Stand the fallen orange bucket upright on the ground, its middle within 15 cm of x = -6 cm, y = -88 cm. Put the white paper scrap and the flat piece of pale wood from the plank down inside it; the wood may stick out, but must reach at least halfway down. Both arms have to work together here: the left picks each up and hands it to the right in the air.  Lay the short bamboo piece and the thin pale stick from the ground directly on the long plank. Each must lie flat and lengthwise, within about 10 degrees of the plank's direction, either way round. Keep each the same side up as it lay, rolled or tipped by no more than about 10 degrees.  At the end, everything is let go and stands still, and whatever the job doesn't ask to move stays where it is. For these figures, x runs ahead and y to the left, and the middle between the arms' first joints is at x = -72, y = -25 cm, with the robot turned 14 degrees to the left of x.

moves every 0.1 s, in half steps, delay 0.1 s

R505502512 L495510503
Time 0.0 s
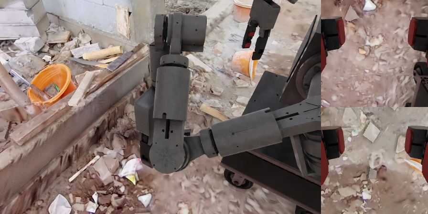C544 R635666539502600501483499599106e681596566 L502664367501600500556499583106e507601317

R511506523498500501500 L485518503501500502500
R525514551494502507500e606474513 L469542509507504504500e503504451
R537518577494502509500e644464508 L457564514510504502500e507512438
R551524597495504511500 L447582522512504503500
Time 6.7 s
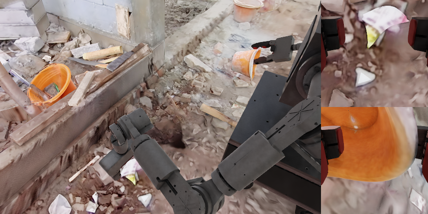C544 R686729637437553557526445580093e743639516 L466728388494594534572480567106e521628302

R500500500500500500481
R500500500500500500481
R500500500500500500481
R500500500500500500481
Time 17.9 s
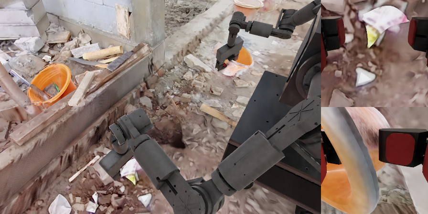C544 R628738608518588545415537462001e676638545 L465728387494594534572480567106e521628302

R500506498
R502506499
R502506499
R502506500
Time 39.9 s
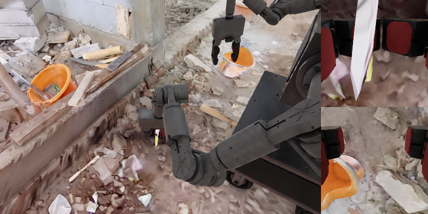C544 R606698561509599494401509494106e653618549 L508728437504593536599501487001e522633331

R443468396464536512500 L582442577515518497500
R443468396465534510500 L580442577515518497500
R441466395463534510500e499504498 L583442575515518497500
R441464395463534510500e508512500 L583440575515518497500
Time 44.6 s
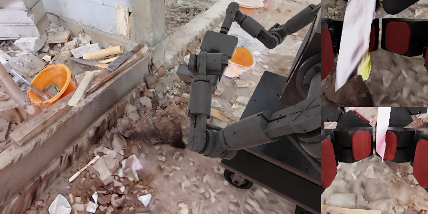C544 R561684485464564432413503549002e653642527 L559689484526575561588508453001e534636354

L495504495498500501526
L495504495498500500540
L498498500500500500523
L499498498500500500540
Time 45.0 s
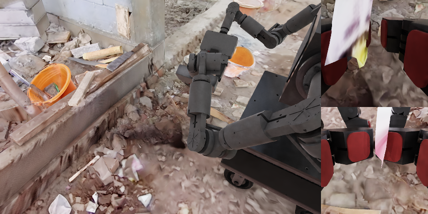C544 R561684486463564432413503549001e653642527 L558691482526576559588508452046e534636354

L499500498500500500527
L499500498500500500531
L499498498500500500524
L498500500500500500507e509506504
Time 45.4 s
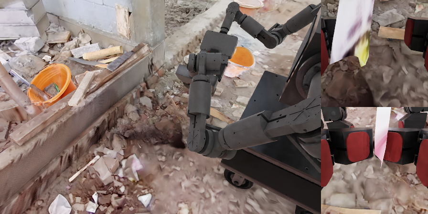C544 R561684486463564432413503549001e653642527 L558690482526576560588508452106e534636354

Le509506506
hold
hold
hold
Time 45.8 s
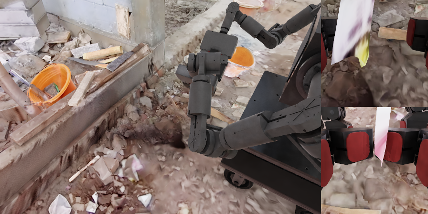C544 R561684486463564432413503549001e653641528 L558690482526576560588508452106e534636354

R504492509 L498490493
R510482519 L496480485
R526472545504502499500 L483458469
R543466570507502498500 L472440454502496500500
R560482591512506493500 L435450453507486498500
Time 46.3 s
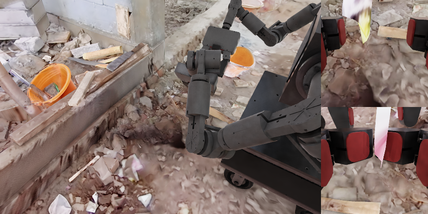C544 R567679495463566434414502550001e655639533 L554681476525575561588509453106e532636349

R572500604517508488500 L399470457509478496500
R575506609517510488500 L382484459511474497500
R575506609517510488500e559472562 L383490464511474497500
R575508609519510488500e565466563 L383492464512474495500
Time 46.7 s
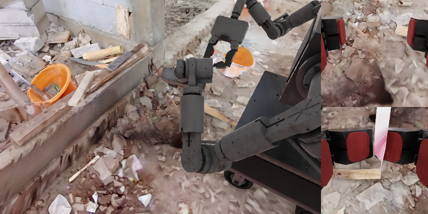C544 R582679518466576445418503557001e663634544 L531677468515570570595509471106e529639335

R577508609519510488500 L383488464514474495500
R577506609519510488500 L384488462514472495500
R577506607517510488500 L384488460514472495500
R575504607517510488500e563454544 L385490458514474495500e510508443
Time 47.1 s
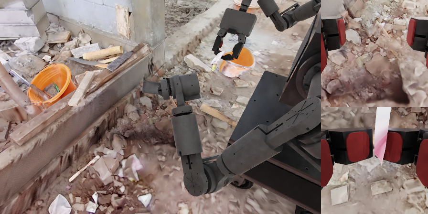C544 R598681541469586459422502563001e675626555 L505674460502562579599507492106e531642322

R575502607519510488500e568448543 L384488460514474495500e510506449
R577498609519510488500 L385488458514474495500
R579498608517510488500 L387486458514474495500
R579496608517510488500 L387486456514472495500
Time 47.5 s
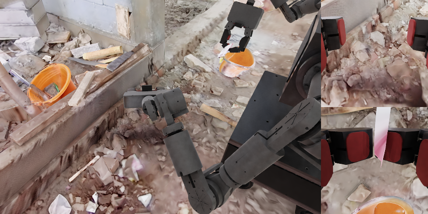C544 R614681564475593474427500569001e688617562 L480671451488553584599503512106e534644313

R579496608519510490500e558450522 L387484456515474496500
R577498607519510490500e559450518 L385484456515474496500
R577498607519510488500 L386486454515474496500
R577502607519510488500 L388486454515474496500
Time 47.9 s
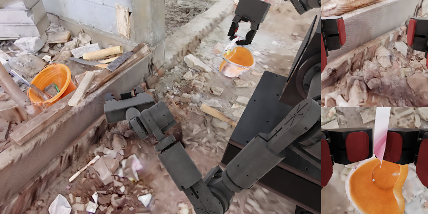C544 R631680586482598489432496573001e698608565 L455668441473544585595497531106e536645309

R575506609519510490500 L388484454515474496500
R575512609519510490500 L388484452515476497500
R575516609517510490500 L390484453515476497500
R562536591514508491500 L403484458515478496500
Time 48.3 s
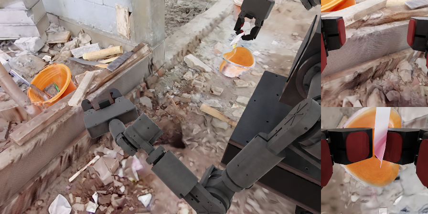C544 R647683610488599503437490577001e705604566 L431665431458536583587490548106e537645309

R548556573514508493500e532498493 L414486463513480497500
R527570540507504496500e529508492 L442490476509488498500
R511574513 L466494486504494499500
R501574502 L485496494
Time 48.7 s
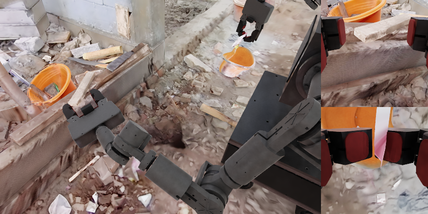C544 R653696620492599510440487579001e709605565 L418663425450531581582485556106e536645311

R500574498
R500574498
R502574500
R500556500
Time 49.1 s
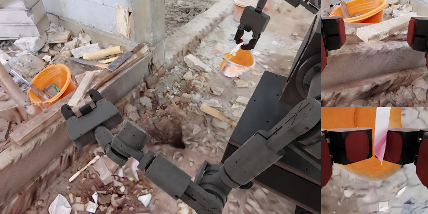C544 R653712620492599510440487579001e711610563 L417663425450531581582485556106e535644311

R500538498
R500518500
R500506500
hold
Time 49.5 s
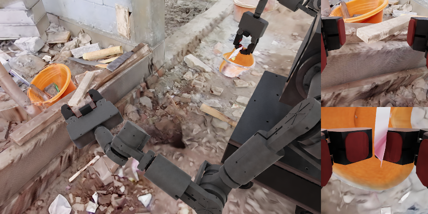C544 R654717620492599510440488579001e710613562 L417663425450531581582485556106e535644311

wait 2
R500496500500500500514
R500494500500500500511
R500492500500500500514
R500492500500500500511
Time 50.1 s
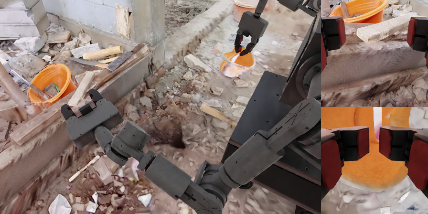C544 R654716620492599510439488579012e710612562 L417663425450531581582485556106e535644311

R500482500500500500518
R500472500500500500509
R500458500500500500527
R500444500500500500529
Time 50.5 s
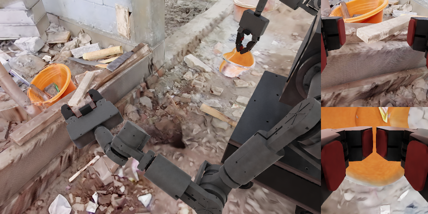C544 R654711620492599509439488579043e710610563 L417663425450531581582485556106e535644311

R500430500500500500535
R498422501502500500540
R500424502502500500538
R500428500500500500540
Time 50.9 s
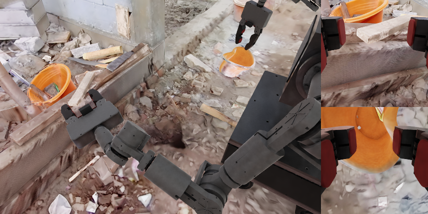C544 R654695620492599510439487578101e710605565 L417663425450531581582485556106e535644311

R500450500500500500508
R498470501
R500486500
R500496500
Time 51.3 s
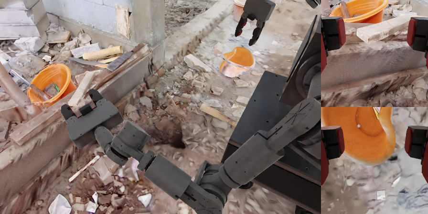C544 R654687620492599510440487579106e708602566 L417663425450531581582485556106e535644311

hold
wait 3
L495504511
L489508522
L473516545502498500500
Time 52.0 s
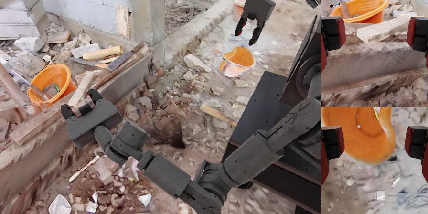C544 R654687620492599510439487579106e708602566 L416664427450531581581485556106e534643314

L460522562
L462520565500498498500
L463512561
L468510554
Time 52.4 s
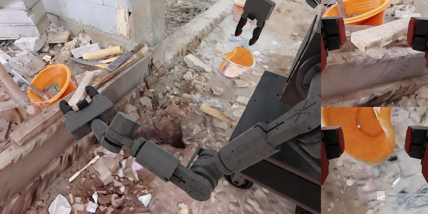C544 R654687620492599510439487579106e708602566 L408669440449531580580484557106e529639324

L472506549
L491500537
L511496523
L524502512499500504500
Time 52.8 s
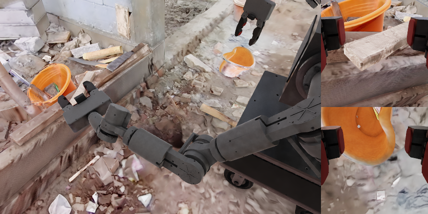C544 R654687620492599510439487579106e708602566 L405669448449531580580484557106e526636330

L532506504497498505500
L535508500495498505500
L533510500494500507500
L533510502496500507500
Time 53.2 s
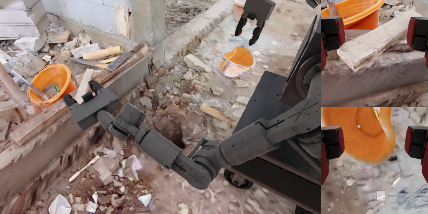C544 R654687620492599510439487579106e708602566 L412670449447530579581490558106e533643330

L532508504497498505500
L532510504495498505500
L532508504495500505500
L530508503497500505500
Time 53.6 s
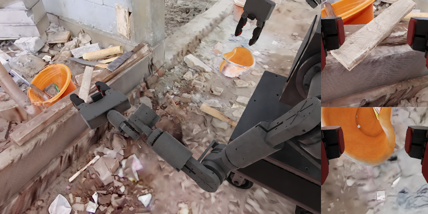C544 R654687620492599510439487579106e708602566 L419671450445530578581495559106e541649331

L530508505496498507500
L531508508494498507500
L529506507495500505500
L527506507495500505500
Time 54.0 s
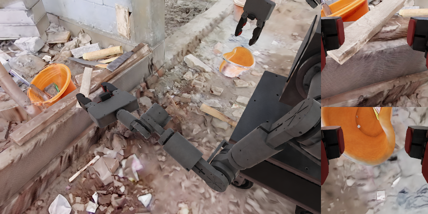C544 R654687620492599510439487579106e708602566 L426672451443530576580501559106e549653334

L527508507495498505500
L516504504
L504502501
hold
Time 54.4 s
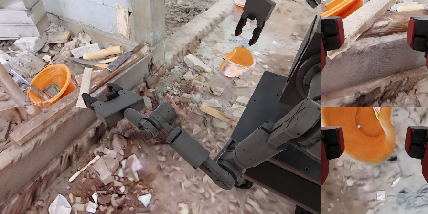C544 R654687620492599510439487579106e708602566 L430673452442531575580504560106e553655336

hold
hold
hold
L500486500
L500472500500502500500
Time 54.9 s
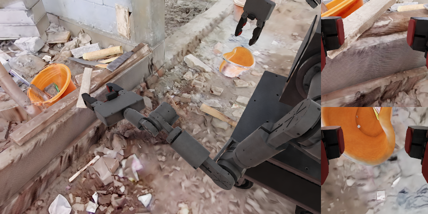C544 R654687620492599510439487579106e708602566 L430673452442531575580504560106e551654335

L479472487500504500500e463488473
L460478472
L443488462
L436494458
